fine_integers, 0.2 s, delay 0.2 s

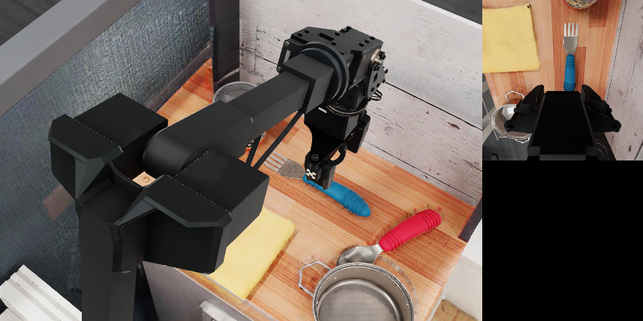R 351 16 87, 2 0 -100, 100 2 2, 55. Camera -14 -139 601, 47 36 -80, 61 -79 0
35063,1600,8694,21927,22289,299,5496

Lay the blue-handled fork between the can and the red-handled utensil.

34738,1572,8885,22000,22356,130,5578
